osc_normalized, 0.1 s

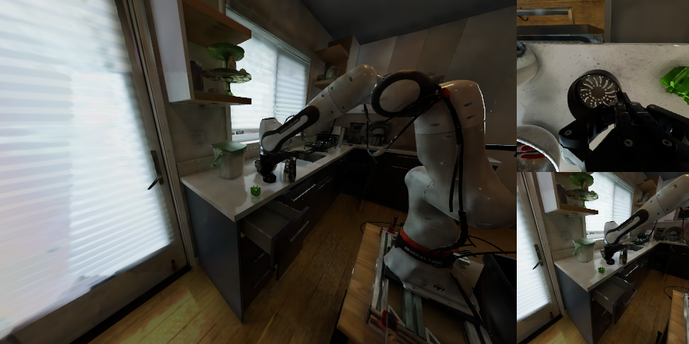R 662 43 67, 11 -12 -99, 2 99 -12, 5. Camera 159 659 413, 63 -69 -36, -74 -68 1

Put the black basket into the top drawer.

[-0.026, 0.008, 0.009, 0.014, 0.001, 0.010, 0.99]
